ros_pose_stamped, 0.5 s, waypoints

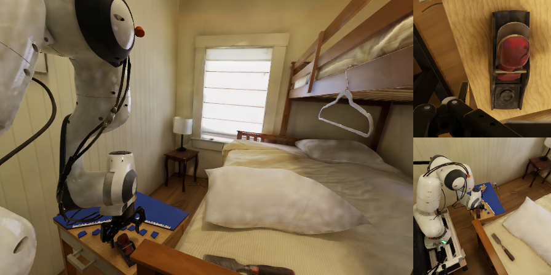R 385 168 -1, 0 0 -100, 94 -33 0, 88. Camera 15 -280 538, 90 37 -24, 39 -92 7
pose: {position: {x: 0.3848, y: 0.1684, z: -0.0011}, orientation: {x: 0.816, y: 0.578, z: 0.002, w: 0.001}}
gripper: {position: 0.0881}

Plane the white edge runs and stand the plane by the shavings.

pose: {position: {x: 0.3938, y: 0.1739, z: -0.0436}, orientation: {x: 0.811, y: 0.585, z: 0.002, w: 0.001}}
